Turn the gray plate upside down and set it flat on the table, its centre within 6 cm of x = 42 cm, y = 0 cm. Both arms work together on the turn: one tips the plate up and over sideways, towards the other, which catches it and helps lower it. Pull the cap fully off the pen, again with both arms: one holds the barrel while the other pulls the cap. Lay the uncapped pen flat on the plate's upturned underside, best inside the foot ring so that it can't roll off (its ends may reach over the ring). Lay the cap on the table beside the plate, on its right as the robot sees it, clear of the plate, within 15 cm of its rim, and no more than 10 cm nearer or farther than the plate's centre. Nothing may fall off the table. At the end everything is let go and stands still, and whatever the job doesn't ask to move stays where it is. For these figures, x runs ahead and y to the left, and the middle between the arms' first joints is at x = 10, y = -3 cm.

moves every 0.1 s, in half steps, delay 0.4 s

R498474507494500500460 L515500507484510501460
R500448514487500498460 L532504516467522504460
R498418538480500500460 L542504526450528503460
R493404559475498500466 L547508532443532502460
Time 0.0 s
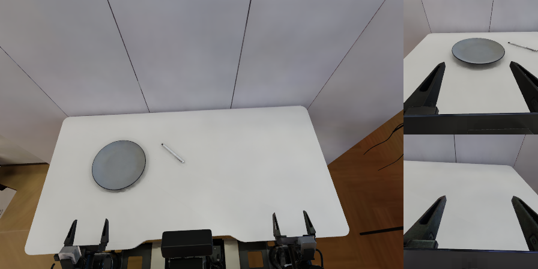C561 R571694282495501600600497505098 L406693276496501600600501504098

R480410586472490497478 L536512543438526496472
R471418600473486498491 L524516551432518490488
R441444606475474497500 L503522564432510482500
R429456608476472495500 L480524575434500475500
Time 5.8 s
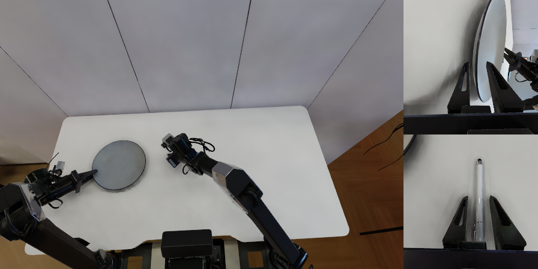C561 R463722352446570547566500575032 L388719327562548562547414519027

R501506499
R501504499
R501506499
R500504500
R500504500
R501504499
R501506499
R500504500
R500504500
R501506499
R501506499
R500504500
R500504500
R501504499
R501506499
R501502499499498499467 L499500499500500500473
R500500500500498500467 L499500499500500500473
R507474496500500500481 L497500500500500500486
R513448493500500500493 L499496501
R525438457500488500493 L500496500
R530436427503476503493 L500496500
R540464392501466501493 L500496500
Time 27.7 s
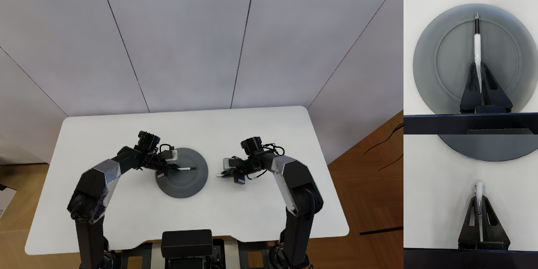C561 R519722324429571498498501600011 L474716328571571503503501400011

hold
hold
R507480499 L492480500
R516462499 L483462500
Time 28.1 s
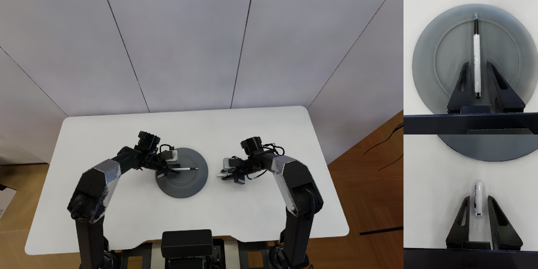C561 R519722324429570498498500600027 L474716328571570502503501400027

R530440505 L469440502
R539426509 L457426505
R552420508 L446418505
R559420507 L438418504
R552434508 L446432505
R541446508 L457446505
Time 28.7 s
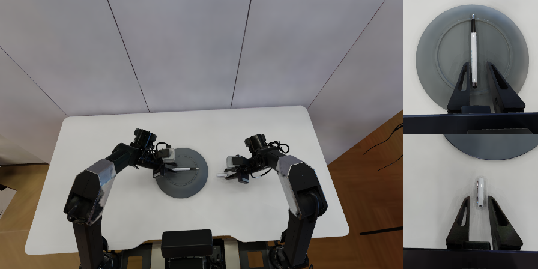C561 R524714323430571496497502600027 L469708327570571501502499400027

R520470506 L477470502
R507486504 L491488503
R499496501
R499496501
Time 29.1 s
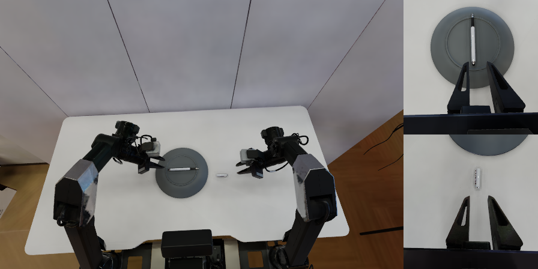C561 R534702324430571497497501600027 L459696327570571502502500400027

R499496501
R499496501
R500496500
hold
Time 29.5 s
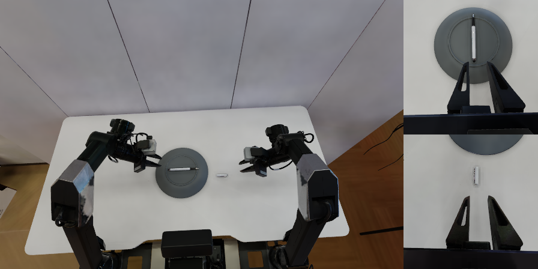C561 R535701324430571498498501600027 L458694328570571502503500400027

hold
hold
hold
hold
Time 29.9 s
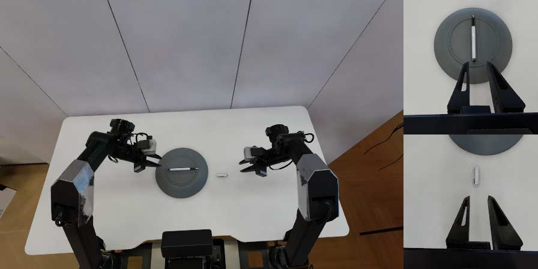C561 R535701324430571498498501600027 L458694328571571502503500400027

hold
hold
hold
hold
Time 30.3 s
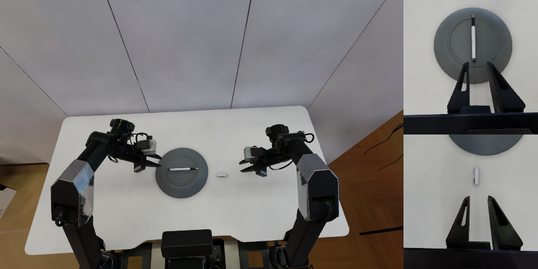C561 R535700324429571498498501600027 L458694328571571502503500400027

hold
hold
hold
hold
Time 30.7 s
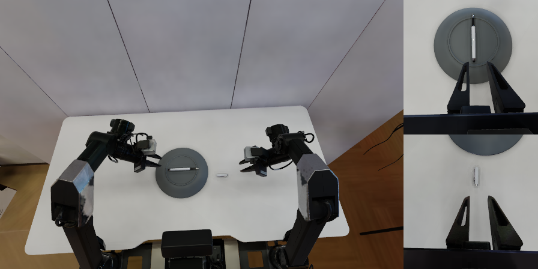C561 R535700324429571498498501600027 L458694328571571502503500400027

done
